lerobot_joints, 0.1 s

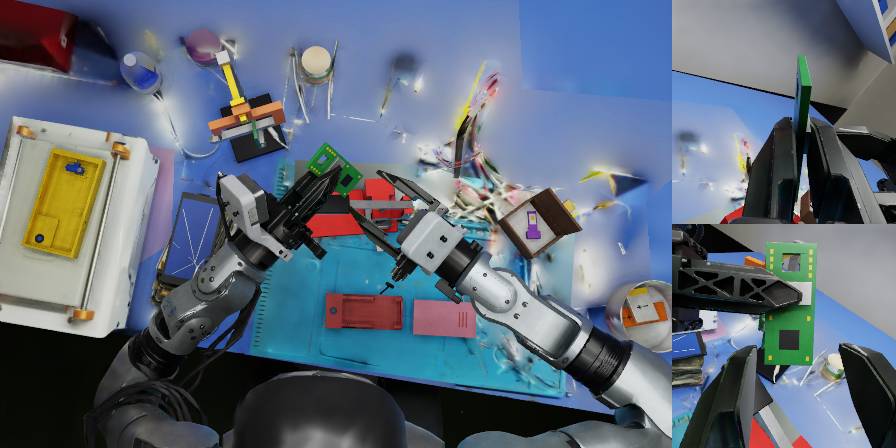R joints -39 -73 39 -38 57 3 -2, 282 -30 232, 61 78 -15, 79 -58 17, 45. L joints -23 38 -19 -35 -74 14 10, 304 16 241, 74 -66 11, -61 -59 53, 7. Camera 159 8 873, 14 0 -99, 4 -100 1
{"right_j1.pos": -38.9, "right_j2.pos": -73.5, "right_j3.pos": 39.2, "right_j4.pos": -37.8, "right_j5.pos": 56.9, "right_j6.pos": 3.0, "right_j7.pos": -2.4, "right_grip.pos": 55, "left_j1.pos": -22.9, "left_j2.pos": 37.9, "left_j3.pos": -19.2, "left_j4.pos": -34.5, "left_j5.pos": -73.9, "left_j6.pos": 14.1, "left_j7.pos": 9.8, "left_grip.pos": 8}

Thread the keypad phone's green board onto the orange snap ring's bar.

{"right_j1.pos": -40.8, "right_j2.pos": -75.0, "right_j3.pos": 37.0, "right_j4.pos": -34.5, "right_j5.pos": 60.2, "right_j6.pos": 2.4, "right_j7.pos": 1.4, "right_grip.pos": 55, "left_j1.pos": -22.9, "left_j2.pos": 37.9, "left_j3.pos": -19.2, "left_j4.pos": -34.5, "left_j5.pos": -73.9, "left_j6.pos": 14.1, "left_j7.pos": 9.8, "left_grip.pos": 0}
